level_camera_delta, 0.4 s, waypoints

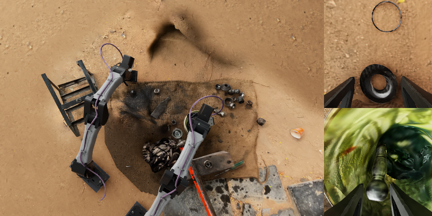R 167 991 191, 1 95 31, 17 30 -94, 34. L -208 1087 495, 1 94 34, 100 2 -6, 61. Camera 1100, 0 97 26, 100 0 0

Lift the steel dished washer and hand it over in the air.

R500512498498502502510 L500504499499501499486
